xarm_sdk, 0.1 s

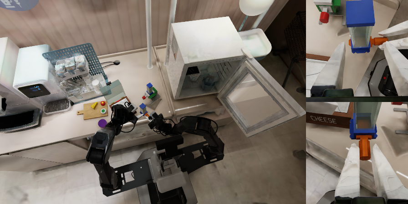R 327 16 104, 78 39 -49, 45 -89 0, 15. L 351 75 168, 37 -73 -57, -90 -44 -1, 55. Camera -51 93 1136, 41 -12 -90, -28 -96 0
right.set_servo_cartesian([327.2, 16.1, 104.2, 179.9, -60.5, 27.1])
right.set_gripper_position(133)
left.set_servo_cartesian([351.4, 75.5, 167.6, -178.9, -55.1, -64.5])
left.set_gripper_position(480)

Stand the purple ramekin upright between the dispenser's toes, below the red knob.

right.set_gripper_position(0)
left.set_servo_cartesian([348.5, 81.8, 173.1, -179.5, -54.8, -63.8])
left.set_gripper_position(484)
